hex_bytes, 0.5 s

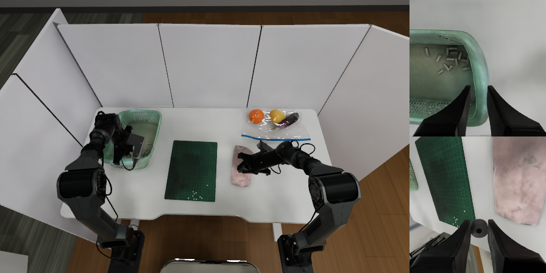R 136 887 414, -60 79 10, 77 61 -19, 21. L -327 834 464, 1 100 4, -15 4 -99, 19. Camera 993, -2 84 54, 100 2 0

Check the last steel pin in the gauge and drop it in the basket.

A138978C237E886915FFF800800800800800800CDE
